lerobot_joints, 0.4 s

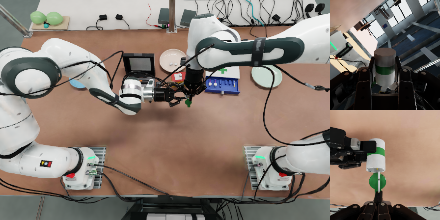R joints -6 21 59 -110 4 106 55, 284 -77 252, -44 2 -90, -5 -100 0, 2. L joints -8 38 -37 -127 -123 119 30, 337 -63 183, -1 -100 0, 82 -1 58, 34. Camera -11 32 940, 33 2 -95, -1 -100 -3
{"right_j1.pos": -5.6, "right_j2.pos": 21.4, "right_j3.pos": 59.3, "right_j4.pos": -110.0, "right_j5.pos": 3.7, "right_j6.pos": 106.0, "right_j7.pos": 55.5, "right_grip.pos": 3, "left_j1.pos": -7.6, "left_j2.pos": 38.1, "left_j3.pos": -36.6, "left_j4.pos": -126.6, "left_j5.pos": -123.0, "left_j6.pos": 119.1, "left_j7.pos": 29.7, "left_grip.pos": 38}

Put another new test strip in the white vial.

{"right_j1.pos": -1.9, "right_j2.pos": 27.8, "right_j3.pos": 55.9, "right_j4.pos": -106.0, "right_j5.pos": -1.0, "right_j6.pos": 105.7, "right_j7.pos": 55.1, "right_grip.pos": 0, "left_j1.pos": -7.5, "left_j2.pos": 38.1, "left_j3.pos": -36.7, "left_j4.pos": -126.6, "left_j5.pos": -123.0, "left_j6.pos": 119.1, "left_j7.pos": 29.8, "left_grip.pos": 0}
